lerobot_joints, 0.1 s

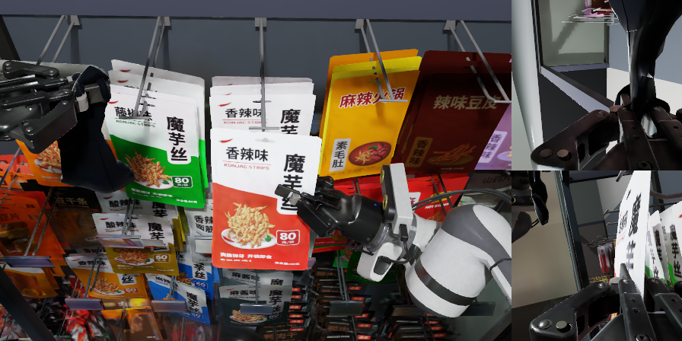R joints 28 -51 -34 -153 88 108 78, 371 -73 714, 21 93 31, 97 -15 -21, 8. L joints -40 -60 22 -112 -34 120 43, 292 152 984, 46 -88 -11, 88 47 0, 10. Camera -119 -14 1326, 65 -2 -76, -1 -100 2
{"right_j1.pos": 28.3, "right_j2.pos": -50.6, "right_j3.pos": -33.9, "right_j4.pos": -152.9, "right_j5.pos": 88.2, "right_j6.pos": 107.9, "right_j7.pos": 77.5, "right_grip.pos": 9, "left_j1.pos": -40.4, "left_j2.pos": -60.4, "left_j3.pos": 21.8, "left_j4.pos": -111.6, "left_j5.pos": -34.2, "left_j6.pos": 119.8, "left_j7.pos": 42.7, "left_grip.pos": 11}

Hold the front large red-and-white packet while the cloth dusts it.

{"right_j1.pos": 29.9, "right_j2.pos": -47.7, "right_j3.pos": -34.4, "right_j4.pos": -151.1, "right_j5.pos": 90.4, "right_j6.pos": 107.9, "right_j7.pos": 74.6, "right_grip.pos": 8, "left_j1.pos": -40.4, "left_j2.pos": -60.4, "left_j3.pos": 21.8, "left_j4.pos": -111.6, "left_j5.pos": -34.2, "left_j6.pos": 119.8, "left_j7.pos": 42.7, "left_grip.pos": 0}
